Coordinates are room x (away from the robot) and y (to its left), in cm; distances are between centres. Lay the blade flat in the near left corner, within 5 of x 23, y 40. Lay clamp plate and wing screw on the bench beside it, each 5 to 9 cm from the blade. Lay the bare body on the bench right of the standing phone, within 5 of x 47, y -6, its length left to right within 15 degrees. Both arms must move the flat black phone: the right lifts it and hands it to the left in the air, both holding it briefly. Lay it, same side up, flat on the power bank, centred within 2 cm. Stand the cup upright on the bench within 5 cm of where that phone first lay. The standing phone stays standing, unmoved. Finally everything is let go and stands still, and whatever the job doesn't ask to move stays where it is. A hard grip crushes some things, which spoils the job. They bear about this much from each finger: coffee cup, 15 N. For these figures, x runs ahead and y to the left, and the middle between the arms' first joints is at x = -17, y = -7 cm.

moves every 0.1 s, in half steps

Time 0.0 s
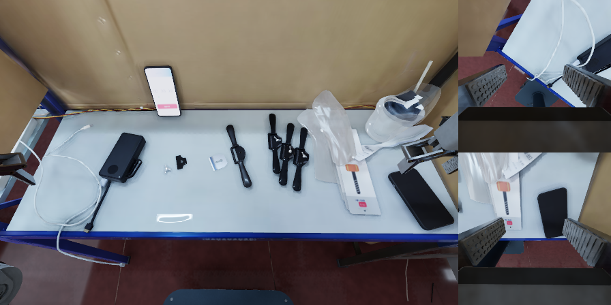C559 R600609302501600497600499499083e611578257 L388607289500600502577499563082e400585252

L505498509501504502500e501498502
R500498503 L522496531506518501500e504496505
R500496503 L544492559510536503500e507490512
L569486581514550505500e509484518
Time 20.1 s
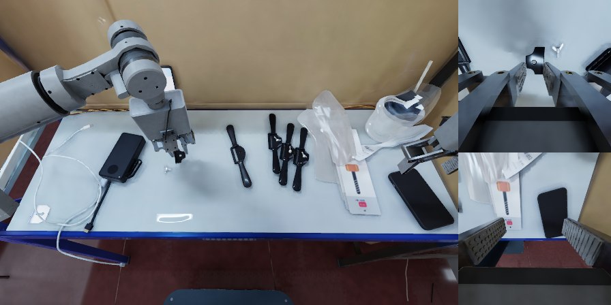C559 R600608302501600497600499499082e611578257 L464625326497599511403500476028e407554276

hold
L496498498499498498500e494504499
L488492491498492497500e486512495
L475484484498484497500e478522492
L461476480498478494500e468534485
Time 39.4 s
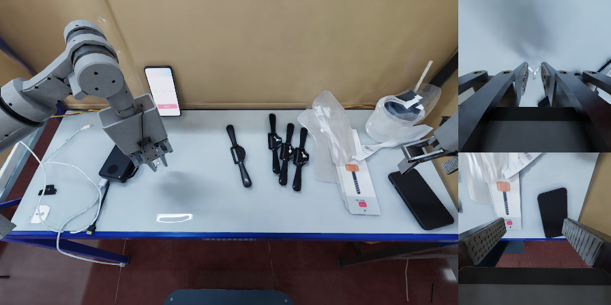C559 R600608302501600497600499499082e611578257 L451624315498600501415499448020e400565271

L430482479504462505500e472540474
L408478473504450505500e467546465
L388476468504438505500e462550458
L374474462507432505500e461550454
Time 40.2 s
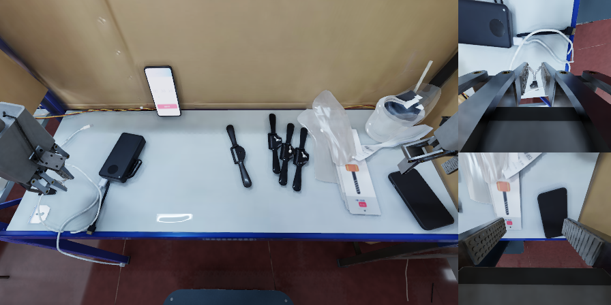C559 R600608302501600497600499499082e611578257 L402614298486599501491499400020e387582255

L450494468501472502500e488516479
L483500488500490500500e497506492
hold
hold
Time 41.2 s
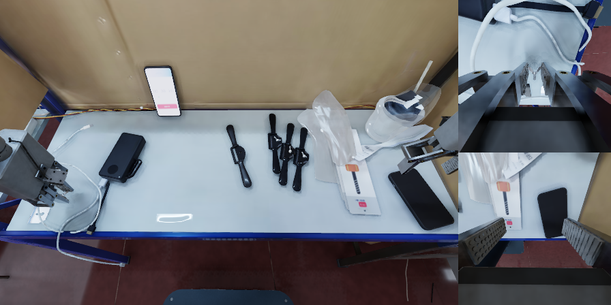C559 R600608302501600497600499499082e611578257 L396630296486599501500501400020e380589244

L486544488e483512472
L495508497
hold
hold
hold
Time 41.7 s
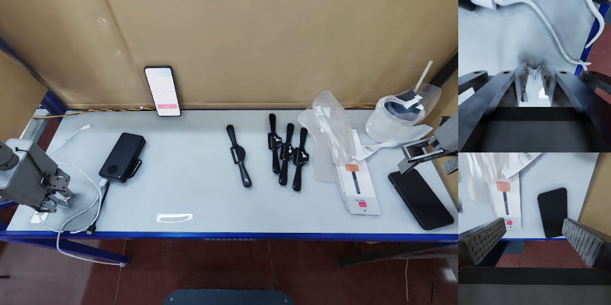C559 R600608302501600497600499499082e611578257 L395634295486599500500500400020e378590241

L500500500500500500517
L500500500500500500517
L500500500500500500514
hold
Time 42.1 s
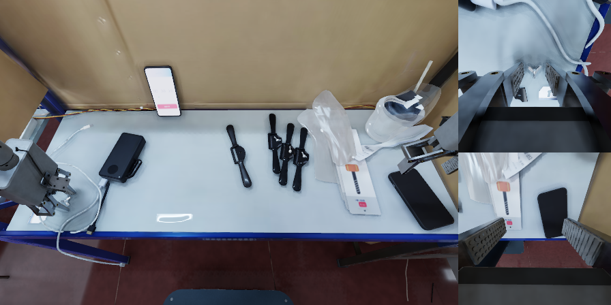C559 R600608302501600497600499499082e611578257 L395634295486599500500500400036e378590241

hold
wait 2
L500488500
L500476500
L505452503
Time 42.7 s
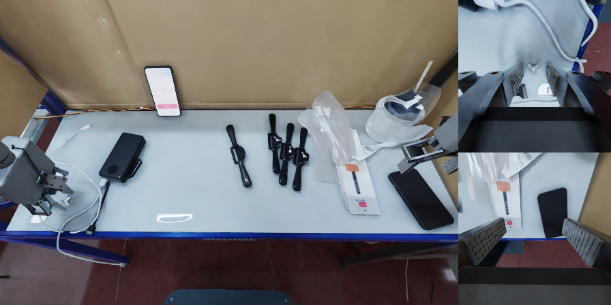C559 R600608302501600497600499499082e611578257 L395630295485599499500499400036e379589243

L509434505
L512426509
L512426509
L512428509
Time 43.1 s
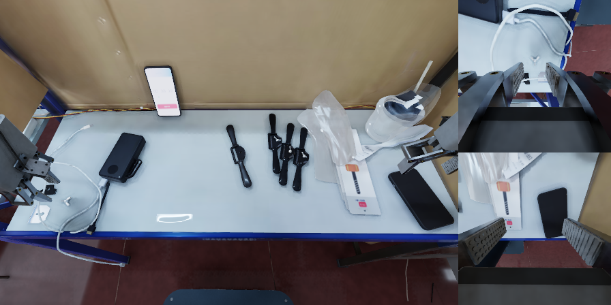C559 R600608302501600497600499499082e611578257 L396615295485599499500499400036e383584252

L512428509
L508458507
L504490505
hold
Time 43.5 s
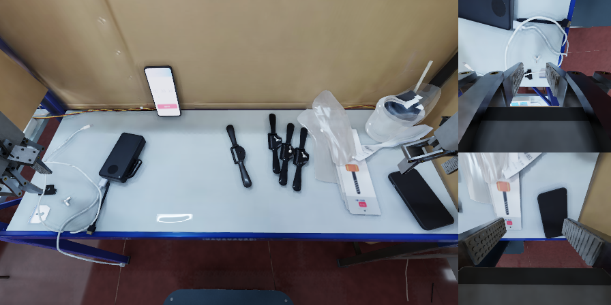C559 R600608302501600497600499499082e612578256 L398607297485599501500501400036e386580257

hold
R506510511503498498500e501506494
R522532534514492492500e504518479
R542552556525484486500e509532460
R556562565528480481500e511538449
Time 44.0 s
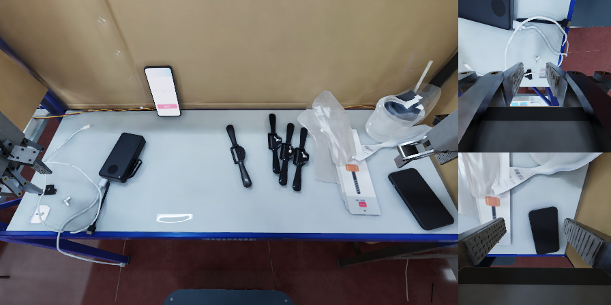C559 R607616313509599512599490507082e613582251 L398607297485599501500501400036e386580257

R561556564527478476500e509538447
R553542548521480478500e509530453
R534524527513488485500e505520468
R513510507503496495500e501508489
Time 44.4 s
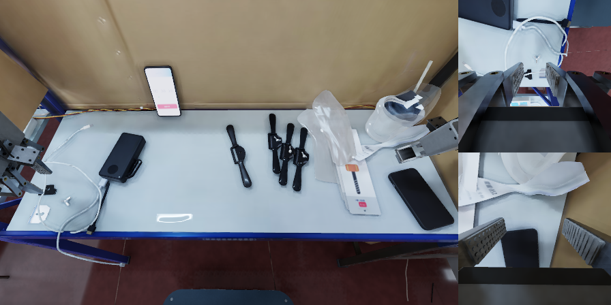C559 R616623321520594526596475516082e614588243 L398607297485599501500501400036e386580257

hold
hold
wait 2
R500504500496500498460
R498510501490500497460
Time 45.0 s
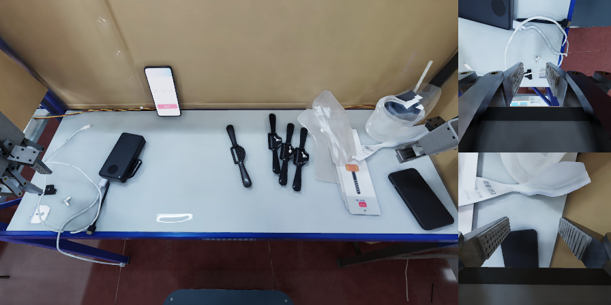C559 R616624322520595525595475517062e614587244 L398607297485599501500501400036e386580257

R497510502489498496460
R498510501489498496460
R498510501489500499468
R500510503489500499482
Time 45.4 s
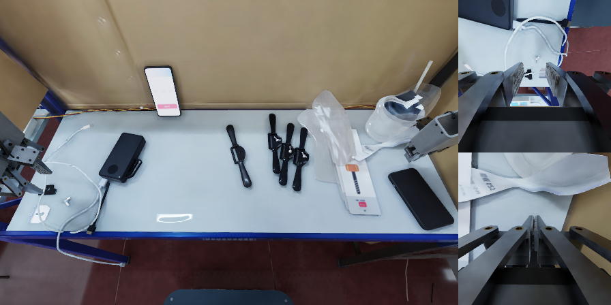C559 R615627322522596516595475520000e612585248 L398607297485599501500501400036e386580257

R500510503489500496500
R498510501489500496500
R497510502489500499500
R498510501489500499500
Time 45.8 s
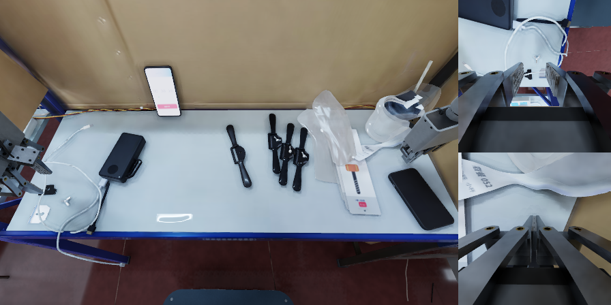C559 R615629322524597508594475522000e611582252 L398607297485599501500501400036e386580257

R498512501493500498500
R498516501
R500518500
R500518500
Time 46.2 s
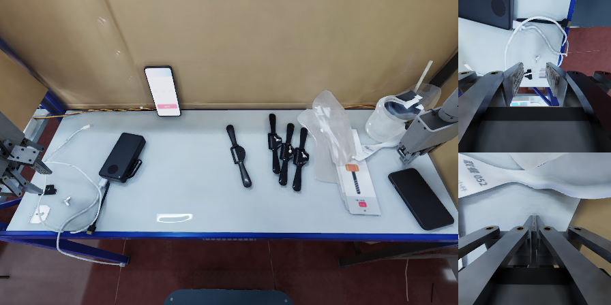C559 R615632322525597506594474523000e610582253 L398607297485599501500501400036e386580257

R503512490
R506502482
R508500481
R508502481
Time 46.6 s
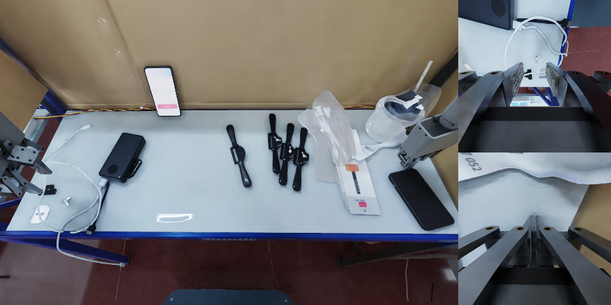C559 R616633319525597506594474523000e611584250 L398607297485599501500501400036e386580257

R507502479
R507500479
R507500479
R508500481
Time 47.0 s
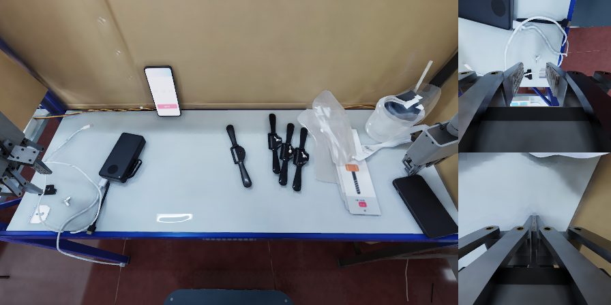C559 R617634315525597506594474523000e613586247 L398607297485599501500501400036e386580257

R508502481
R508500481
R508500478
R507500479
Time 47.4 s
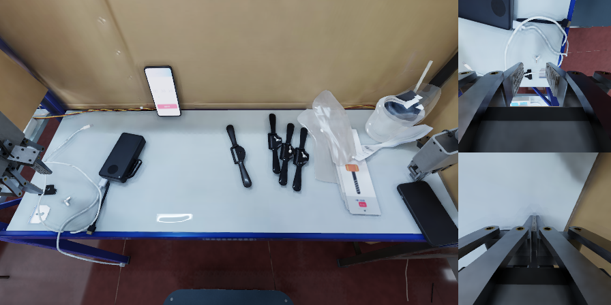C559 R619633310525597506594474523000e615587244 L398607297485599501500501400036e386580257

R504496492
R501490502
R499486506
R498486507
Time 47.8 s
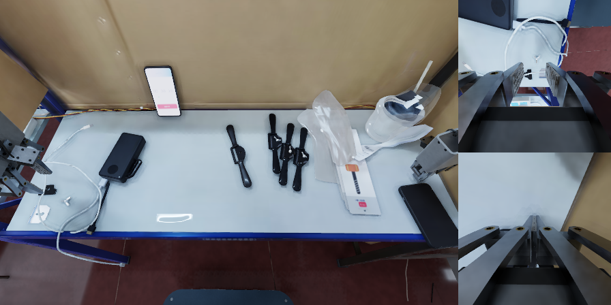C559 R619631310525597506594474523000e615586245 L398607297485599501500501400036e386580257

R492468503501500502538
R487450500500500500538
R484442505502500499531
R481442505503500500511
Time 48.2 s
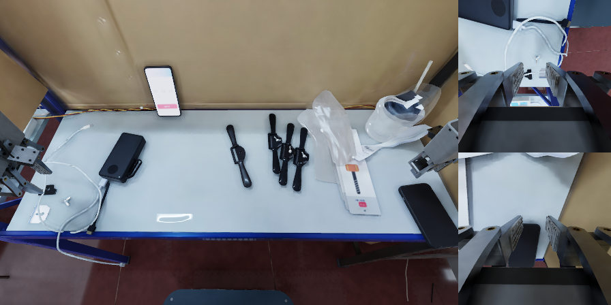C559 R616621310525597506594475523037e614583250 L398607297485599501500501400036e386580257

R482442504
R482442504
R490466503
R498492504
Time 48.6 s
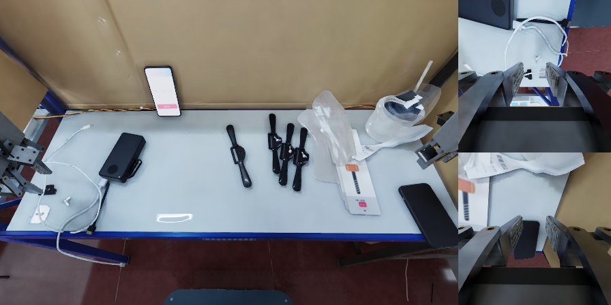C559 R613612311525597507594475523037e613579255 L398607297485599501500501400036e386580257

hold
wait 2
R491502502e497500502
R465508514503500500500e484500505
R431518529507498502500e468502507
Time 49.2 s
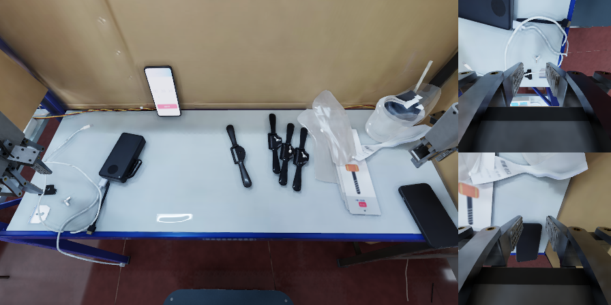C559 R609613313525597508594474521037e611579255 L398607297485599501500501400036e386580257

R396524536511498504500e453504509
R366528539514496505500e439502510
R339528537516494508500e430500511
R317524532517494509500e426496510
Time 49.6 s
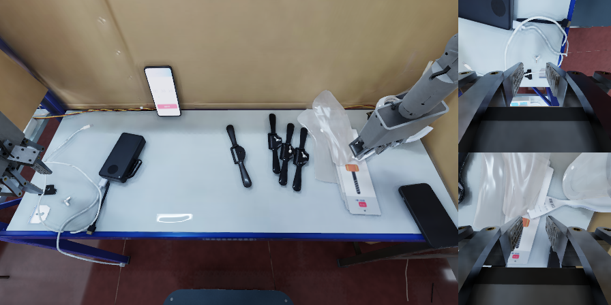C559 R578619322520596520595476520037e598580257 L398607297485599501500501400036e386580257

R305518521517494512500e422492510
R298512508520492515500e421492506
R300508494520492515500e426490502
R312504480515492516500e430486501
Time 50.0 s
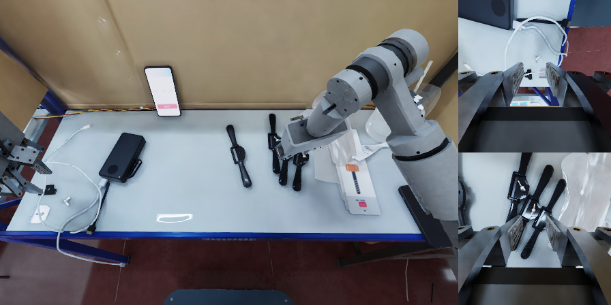C559 R535622323508594534597484521037e583578258 L398607297485599501500501400036e386580257

R334500473514492515500e439486500
R363498471513492513500e450488498
R399496475509494511500e465492497
R441496483505496506500e479494499
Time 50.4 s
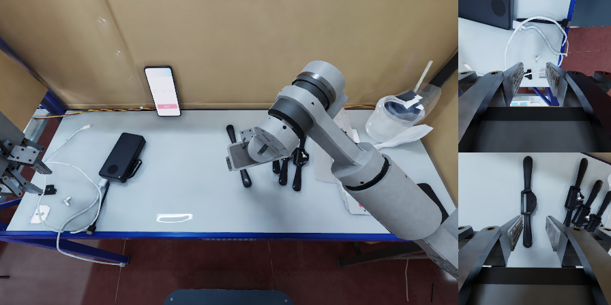C559 R509622318498591542597491524037e573575258 L398607297485599501500501400036e386580257

R478498492e493498501
R496500498
hold
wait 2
R500508500
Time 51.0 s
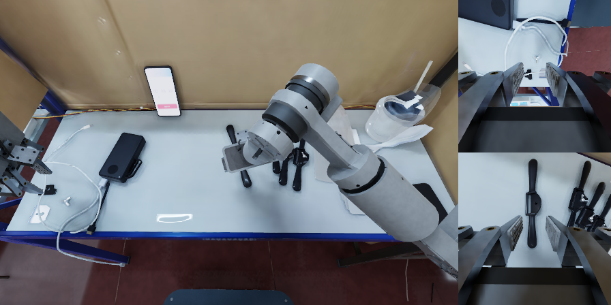C559 R507622317497590543597491525037e572575258 L398607297485599501500501400036e386580257

R498516501
R498518501
R498518501e514492512
R500518500e517490515
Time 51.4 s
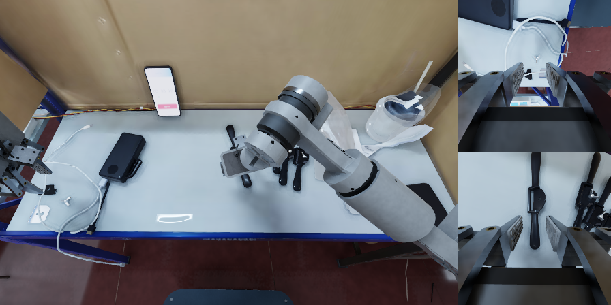C559 R506626317497591542597492525037e573575258 L398607297485599501500501400036e386580257

R502518503
R501518502
R500518500
R500518500
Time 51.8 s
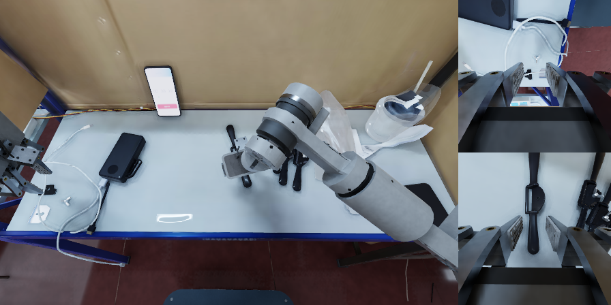C559 R507629318497590543597491525037e575575259 L398607297485599501500501400036e386580257

R499520498e512494509
R502518499e514490512
R504512502
R501506502498500501463
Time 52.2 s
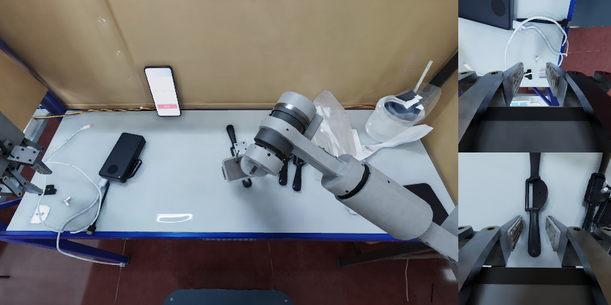C559 R507633317497590543597492525031e576575260 L398607297485599501500501400036e386580257

R500502500498500501463
R500500500500500500475
R500500500500500500484
R500500500500500500484
R500500500500500500484
R499492498
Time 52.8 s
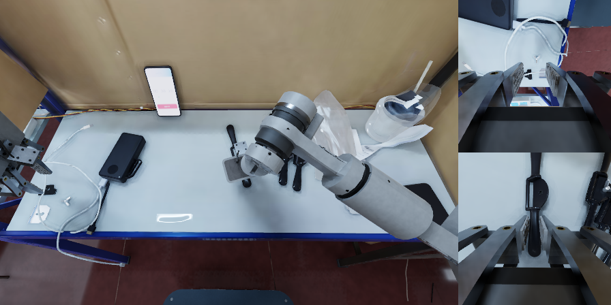C559 R507633317497591542597492525017e576574260 L398607297485599501500501400036e386580257

R500480500
R500466500
R498454501
R498450501e502468529
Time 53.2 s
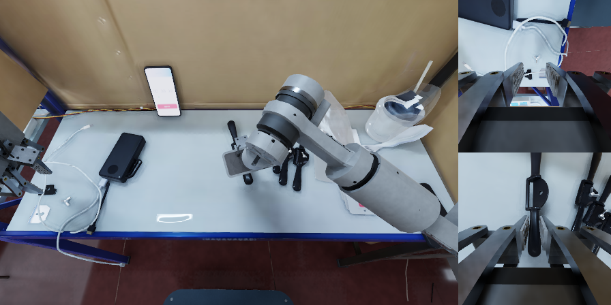C559 R507626317497591541597492524017e576572262 L398607297485599501500501400036e386580257

R500450503e502466529
R501450504
R498450501
R498450501
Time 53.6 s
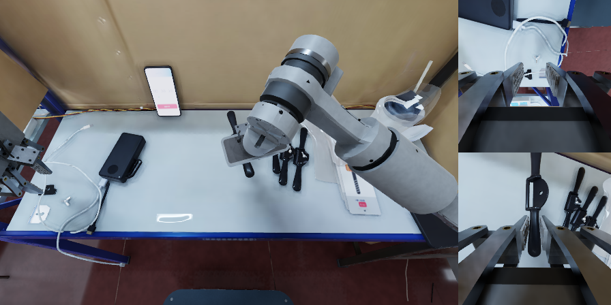C559 R507615317497591541597492525017e575566267 L398607297485599501500501400036e386580257

R497450502
R498450504
R500450503
R498472501e501478514
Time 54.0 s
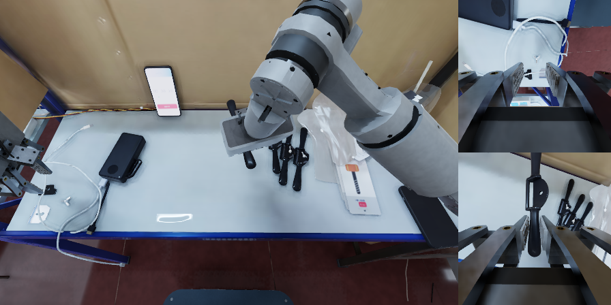C559 R507605317497591542597492524017e574561270 L398607297485599501500501400036e386580257

R498492501e505488509
hold
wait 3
R500500500e500500500
R500504503499494498490e501498502
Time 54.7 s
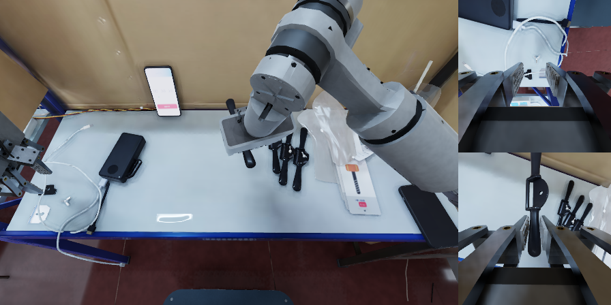C559 R507605317497591542596492526017e574560271 L398607297485599501500501400036e386580257

R498510504496488495490e504498502
R499514506495484494490e502496503
R498516507493480495490e507496505
R497520510491478495490e508496504
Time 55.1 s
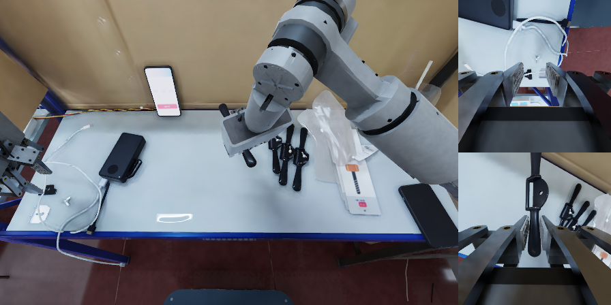C559 R506608319495593537591489540017e575559272 L398607297485599501500500400036e386580257

R499522511491474495490e508494504
R499524511491470495490e512494506
R498526514491468495490e511494507
R498524517492468496490e511492507
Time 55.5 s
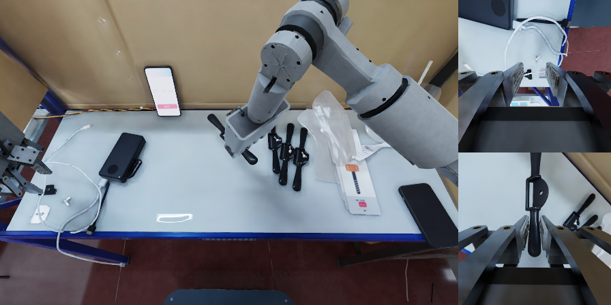C559 R505613321490595528578490561017e577558273 L398607297485599501500500400036e386580257

R498524517492466499490e513492507
R499522518493466501490e515492506
R500522520494466502490e513492507
R500520523495466504490e513492507
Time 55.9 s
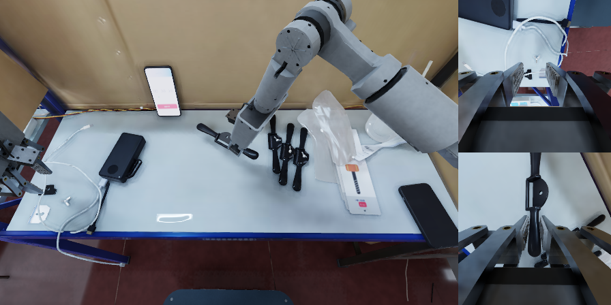C559 R505618325482596520558494581017e580556274 L398607297485599501500500400036e386580257

R501518524497468505490e512490506
R501514524498468507490e511490507
R503512526498470507490e511490507
R503510530501474507490e511490507
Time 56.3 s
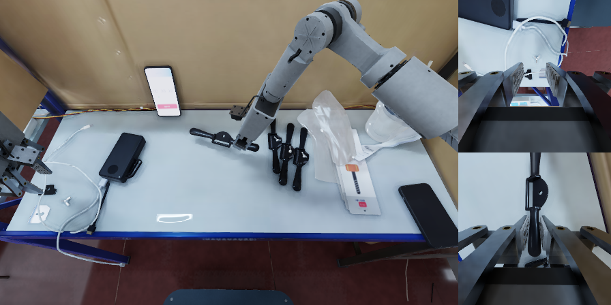C559 R504621331473595513537498593017e583554276 L398607297485599501500500400036e386580257

R503508530503476508490e512492506
R505506532505478509490e512492506
R506504531505480509490e511494504
R508502529506482508490e508494504
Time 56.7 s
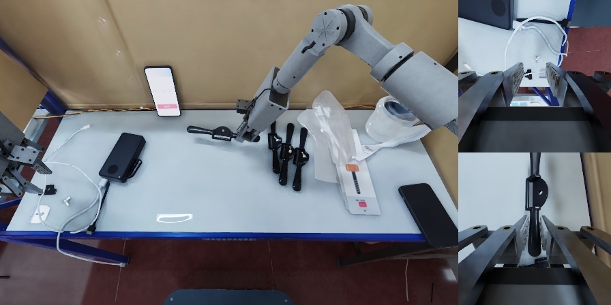C559 R505622338464593511520496598017e585553277 L398607297485599501500500400036e386580257

R505500526505486506490e508494504
R507500522505488506490e505494503
R505500519505490503490e507496502
R505502513504494502490e504496502
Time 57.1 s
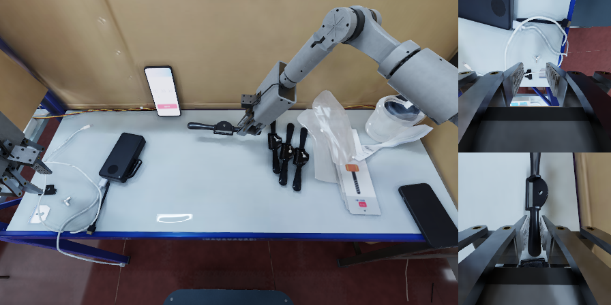C559 R506622343460591512512493599017e587551278 L398607297485599501500500400036e386580257

R501500507e503498500
Re500500500
hold
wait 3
R500508500
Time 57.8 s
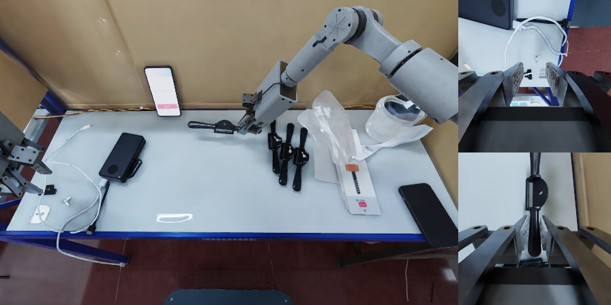C559 R507623344459591512511492599017e587551278 L398607297485599501500500400036e386580257

R500516500
R500520500
R500522500
R500522497
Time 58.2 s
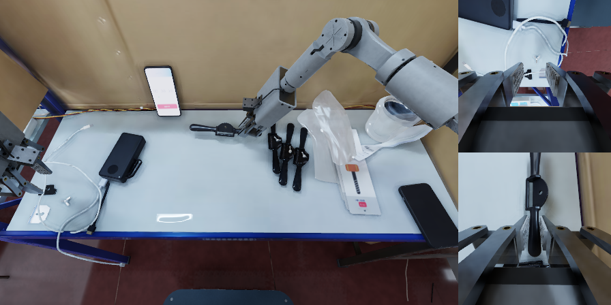C559 R507627344460591512512492599017e586553277 L398607297485599501500500400036e386580257

R500520497
R500520500
R500520500
R499516498
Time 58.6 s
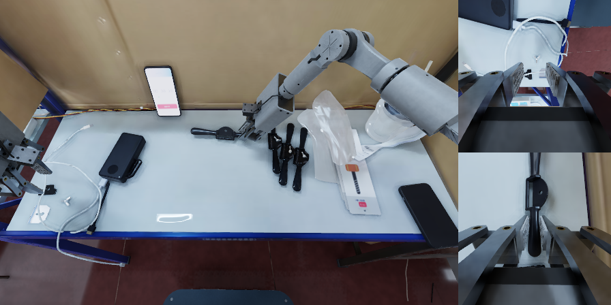C559 R507631344460591512512492599017e586554276 L398607297485599501500500400036e386580257

R499512498
R500512500
R500512500
R499506498500500500521
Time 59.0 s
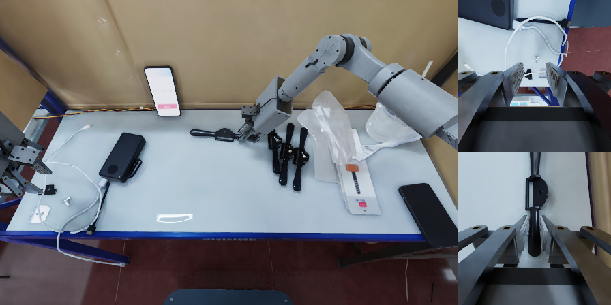C559 R506633344459590512511492599017e585555276 L398607297485599501500500400036e386580257

R500502500500500500521
R500500500500500500520
R500500500500500500506
R500502500
